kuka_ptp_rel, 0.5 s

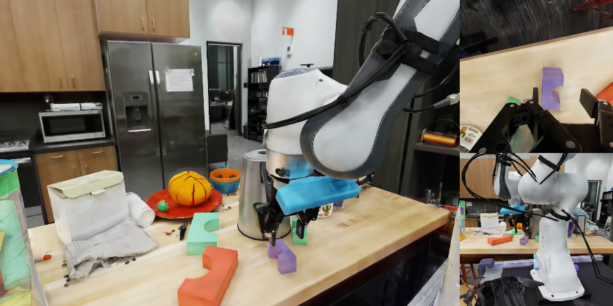R joints 4 -25 27 -173 4 153 48, 297 116 88, 11 -12 -99, 38 92 -7, 62. Camera -25 515 408, 76 -60 -26, -62 -78 -2

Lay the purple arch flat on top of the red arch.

PTP_REL {A1 -11.72, A2 11.59, A3 8.43, A4 -0.65, A5 -8.48, A6 12.52, A7 5.94}
GRIP(61.7)
